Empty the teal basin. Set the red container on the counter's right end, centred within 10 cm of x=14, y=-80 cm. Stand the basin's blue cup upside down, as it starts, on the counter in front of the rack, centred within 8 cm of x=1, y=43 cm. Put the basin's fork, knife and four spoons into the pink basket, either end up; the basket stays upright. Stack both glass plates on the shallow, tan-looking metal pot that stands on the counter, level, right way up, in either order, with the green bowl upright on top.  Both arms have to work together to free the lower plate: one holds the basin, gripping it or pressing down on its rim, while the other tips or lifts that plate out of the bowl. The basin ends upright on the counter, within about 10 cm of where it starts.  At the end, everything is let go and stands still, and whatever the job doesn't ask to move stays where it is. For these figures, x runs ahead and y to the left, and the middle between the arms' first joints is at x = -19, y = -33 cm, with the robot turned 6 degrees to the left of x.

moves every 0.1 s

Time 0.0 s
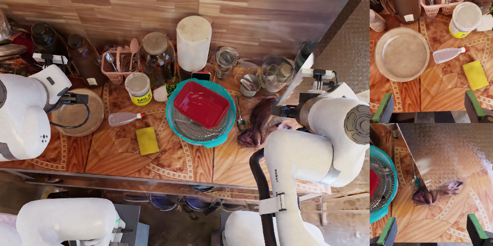C568 R581687338503588548600500495090e552644190 L413692349503590544600500493091e421644200

R489503498500500500460
R478506496500500500460
R465510495499499500460
R454512495499497500464
R450513494499496501475
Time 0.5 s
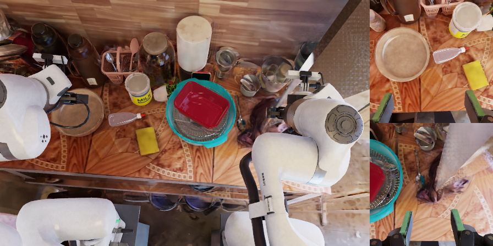C568 R573691338503588547600498497049e553645190 L413692349503590544600500493091e421644200

R451515501497492500486
R454518507495488500500
R462516510494488500500
R467518520492484500500
R471519528490480499500
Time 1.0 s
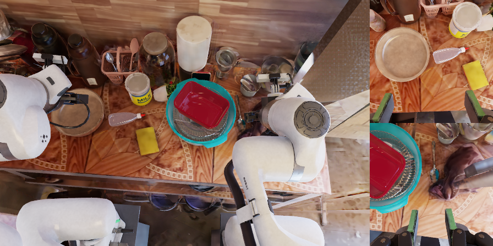C568 R558697339499591541599496511039e558642192 L413692349503590544600500493091e421644200

R472518536489477499500
R473518541487476499500
R474519543486475499500
R474519544486474499500
R474519544486474499500
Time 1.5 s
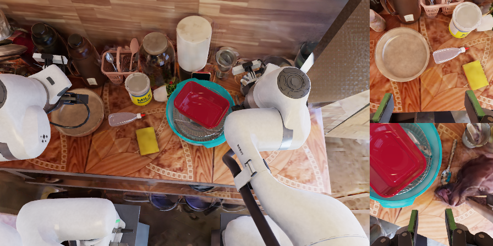C568 R549705349494596527592495540039e563627212 L413692349503590544600500493091e421644200

R474519544486474499500
R474518542486475499500
R474518540485475498500
R475517539486475498500
R477516536487477499500
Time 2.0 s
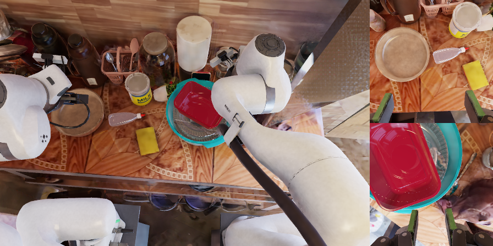C568 R540713361493599510575499566039e563619238 L413692349503590544600500493091e421644200

R482512531489481499500
R485509526490485500500
R487506522492487500500
R488504518493489500500
R489502515494490500500
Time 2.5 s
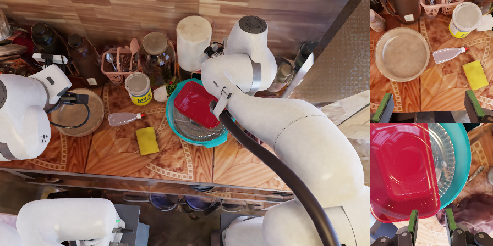C568 R536717368494600500564504577039e560618254 L413692349503590544600500493091e421644200

R491501513495491500500
R493499510496494500500
R494499509496494500500
R494499509496494500500
R494500509496494500500
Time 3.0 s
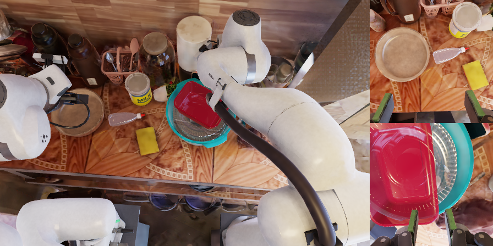C568 R533719371495600496558506581039e559618260 L413692349503590544600500493091e421644200

R494500509496494500500
R496499507497496500500
R497498505498497500500
R498497503
R498496502
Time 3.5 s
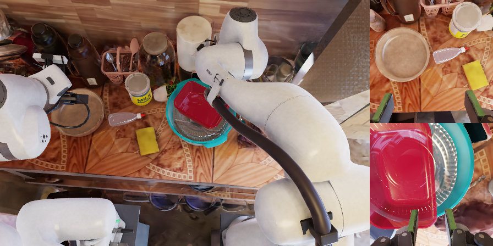C568 R532720372495600494556508583039e558619264 L413692349503590544600500493091e421644200

R498495502
R498496502
R499498502
hold
hold
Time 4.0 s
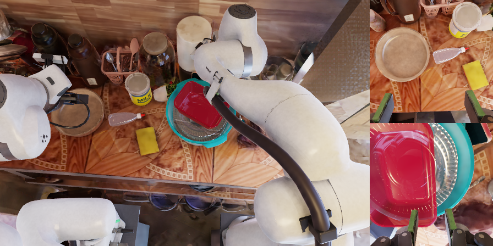C568 R532719373496600493554509584039e558619264 L413692349503590544600500493091e421644200

hold
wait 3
R499509499
R498519500
R497529500500499500500
R497535501
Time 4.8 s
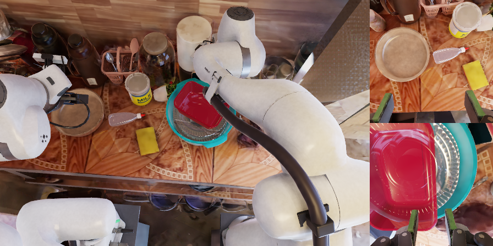C568 R532723373496600491554510584039e557619266 L413692349503590544600500493091e421644200

R497534502
R498529502
R498523501
R498518501503499501500
R498513500503499501500
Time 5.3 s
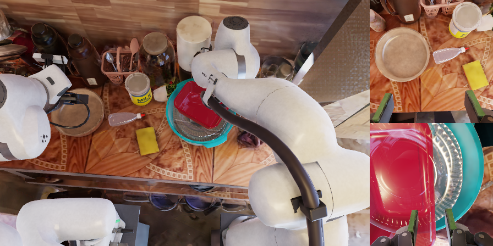C568 R531731373497599490553510584039e556620270 L413692349503590544600500493091e421644200

R498512500503500501500
R498512500503500501500
R498513500
R498514500
R498511500
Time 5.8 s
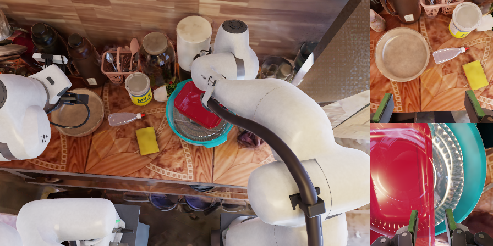C568 R531735373497599490553510584039e556621272 L413692349503590544600500493091e421644200

R498508500
R498506500
R498504500502501501460
R498503499502501501460
R498501498501500501464
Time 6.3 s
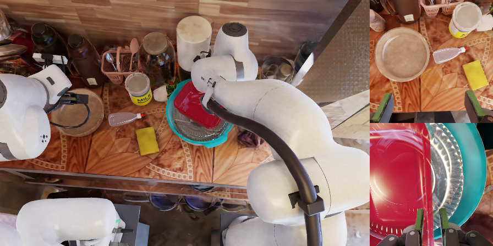C568 R531737373496600492553509585020e556621272 L413692349503590544600500493091e421644200

R498500498501500501475
R499498498500500501485
R500498499500500501491
R500498498500500500491
R501498499500500500491
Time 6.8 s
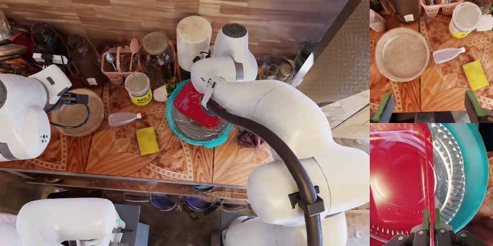C568 R530737373496600492553509585008e556621272 L413692349503590544600500493091e421644200

R501498499
R502499499
hold
hold
hold
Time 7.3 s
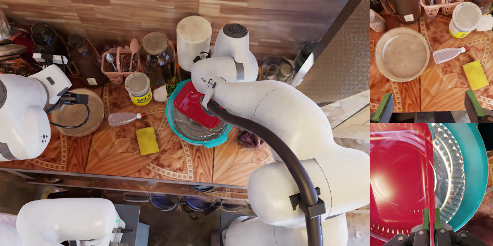C568 R531737373496600492553509584008e556621271 L413692349503590544600500493091e421644200

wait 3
R501490497
R502480495
R506478481500498500492
R511479467500496500492
R511484465499496500492
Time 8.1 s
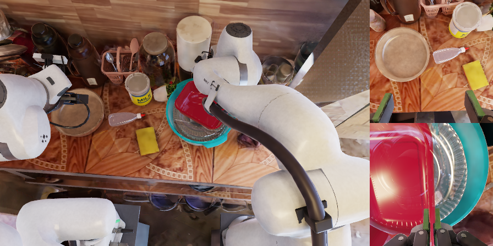C568 R532732370495600493551509586008e558619266 L413692349503590544600500493091e421644200

R514489458499496499492
R515492454499495499492
R517494450499494499492
R515495459500495499492
R516494458500496499492 L506502501499500499460
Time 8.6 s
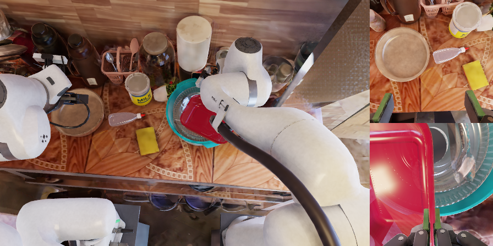C568 R537731355495600492546509588008e561618252 L413692349503590544600500493089e421643200

R518493457500495499492 L512505503498500499460
R520493453500494498492 L518507504496501498460
R518493461500495498492 L519507505496501498460
R521494461500495498492 L527510507495501496469
R524494460500495499492 L535511509494500495478
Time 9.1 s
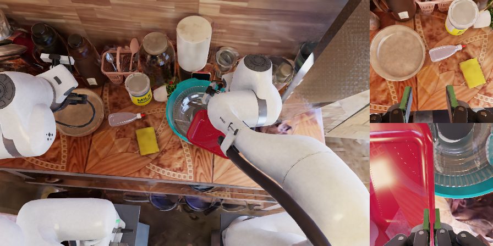C568 R542730341495600492541510591008e564619237 L417694349504591541600499491043e420641202

R527495456500494499492 L541512511492500494488
R523495465501495499492 L535509511493500495500
R527496467501495499492 L537509514493500495500
R532498468501494498492 L539510515492500495500
R538499466500493498492 L545512516491500494500
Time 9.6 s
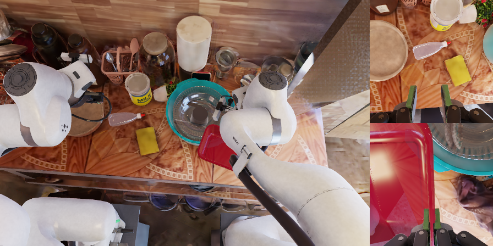C568 R551731329496600491534509593008e567623223 L429700351509594534599493490036e418636209

R532499473500494499492 L538509514493500495500
R534500476500494499492 L539509515492500495500
R538501479500494499492 L541510515492500495500
R544503480500493499492 L545511516491501494500
R536502484500495499492 L538509514493500495500
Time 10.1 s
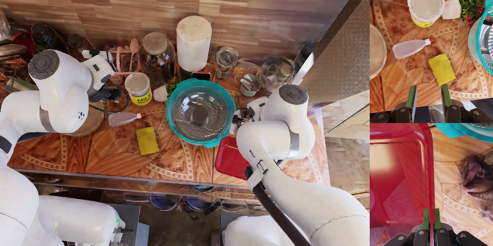C568 R564733321497600492527509596008e568627214 L442705355515596525599487489036e416628220

R538503486500495499492 L539510515492500495500
R541503488500494499492 L542511515492500495500
R547505488500494499492 L546512516491500494500
R539504491500495500492 L539510514493500495500
R539506494500496500492 L540511515492500495500
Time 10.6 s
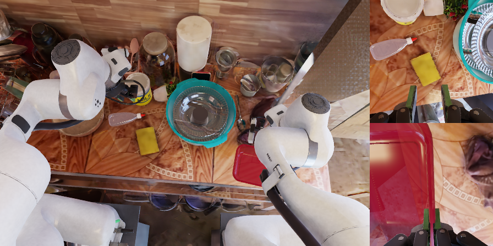C568 R577735317497600491522509597008e567628210 L453709358520596517598482489036e416623231

R542508497500495499492 L542512516492500495500
R548511499500495499492 L547513516491500494500
R541510500500496499492 L540510515493500495500
R542513504499497499492 L541512515493500495500
R545515507499497498492 L542514515492500495500
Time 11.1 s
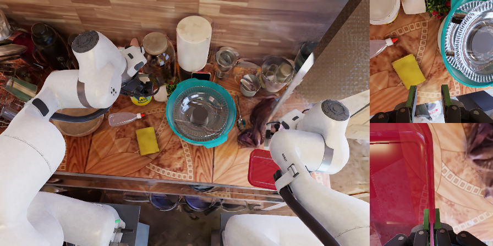C568 R590739315497600493516508598008e567627212 L467715362526596508596475489036e419619245

R552517509499498498492 L546516514492500495500
R546513509498498498492 L538513513493500496500
R548515511497499498492 L537518513494500496500
R550516515497499497492 L536523512495499496500
R554520517497499497492 L537528511495499496500
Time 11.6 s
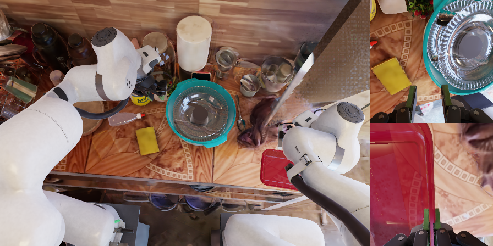C568 R603745318496600494514507599008e569623222 L478722364530595501595470490036e422618258

R547517514497499497492 L531523509496499497500
R549519515497499497492 L528525508497500498500
R549520517497500497492 L524526507498500498500
R552521520497500498492 L524528506
R543518518497500498492 L520522505
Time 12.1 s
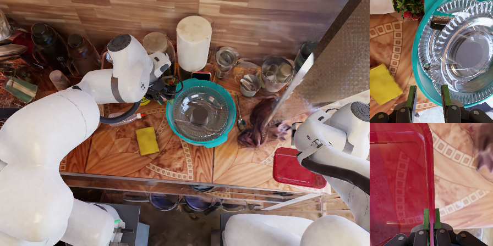C568 R617751322497600494514506599008e572620238 L485733366531595498595469491036e426618267

R544521519497500498492 L517519504
R545524520497500498492 L514516504
R548526521497500498492 L513514503
R542535517496500497492 L511509503
R535543514496499497492 L509505502
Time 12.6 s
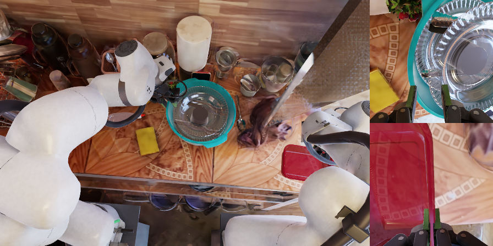C568 R627758326496600495515506599008e575619255 L488739366531595497595469492036e428619272

R526539511496499497492 L508501502
R521536508496499496492 L507499503
R517532507496499496492 L507499502
R514527508497499497492 L507499502
R512524508498499497492 L506499502
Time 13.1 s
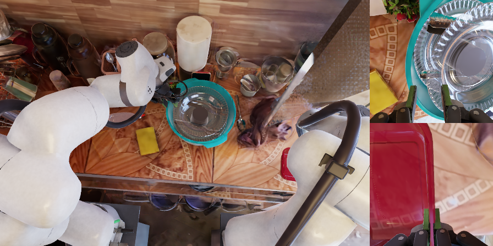C568 R630771327497600492514508599008e574622274 L489739366531595497594468491036e428619273

R512516508 L505499502
R512509507 L503500502
R512504506499500498527 L501500502
R512501506500500498527
R511501506500500499525
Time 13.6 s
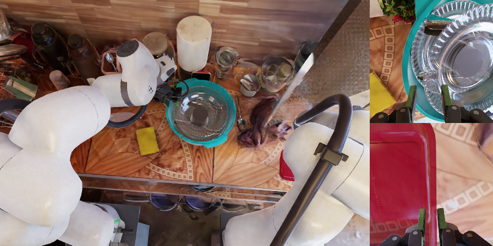C568 R631775328498600492514509599024e574624279 L490739367532595497594468491036e429619273

R510501506500500499515
R508501505499500499505
R506502503
R503502501
hold
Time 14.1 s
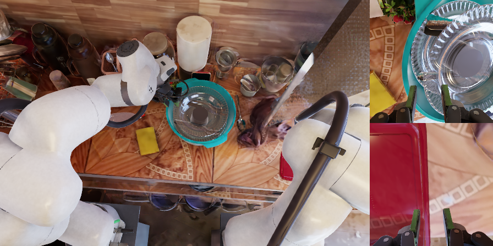C568 R633775329499600491514509599034e574625281 L490739367532595497594468491036e429619273

hold
R498499500
R498498500
R498498500
R497498500
R497498500
R497489500
R498480500
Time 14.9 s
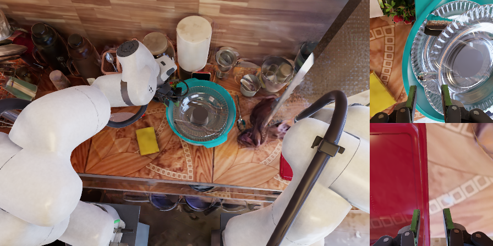C568 R633775329499600491514509599034e574625281 L490739367532595497594468491036e429619273

R498472500
R498468499
R497469498
R496473498
R496478497
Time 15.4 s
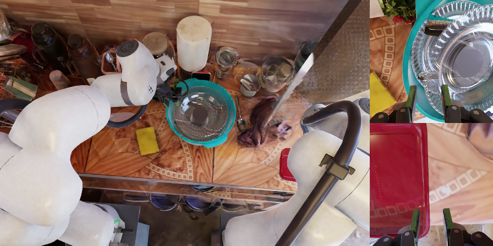C568 R634766330498600491514509599034e574622273 L490739367532595497594468491036e429619273

R496486497
R497488497
R497490496
R497489496
R498487496
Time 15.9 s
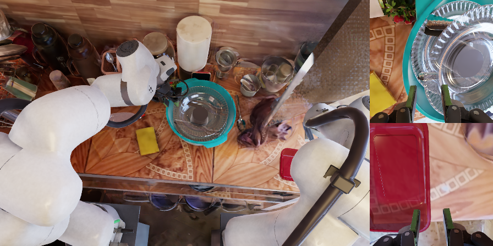C568 R633763330498600491514509599034e574621269 L490739367532595497594468491036e429619273

R498488497
R498490497
R498493497
R499495497
R499497497
